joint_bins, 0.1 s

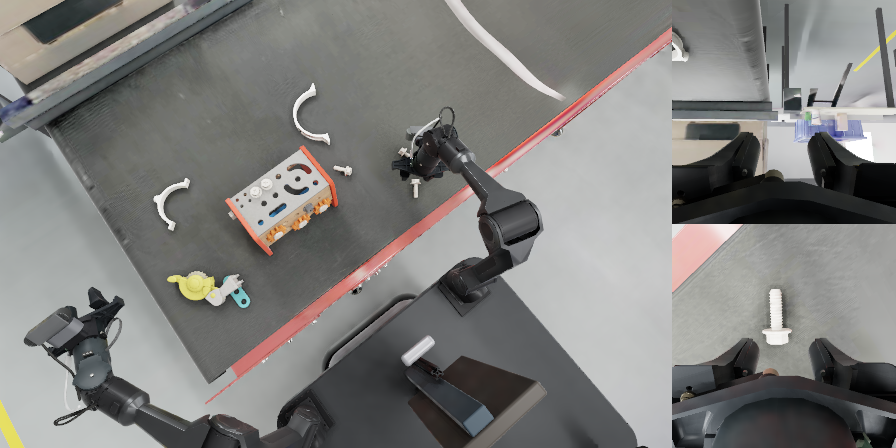R joints -16 100 -68 2 63 22, 305 -372 50, 1 3 -100, 64 76 3, 43. L joints 32 109 -92 -52 31 61, 528 459 210, 87 1 -49, -1 100 0, 38. Camera 165 47 1021, 18 -15 -97, -64 -77 1

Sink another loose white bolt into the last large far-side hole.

128 128 128 128 127 128 131 128 128 128 128 128 128 117
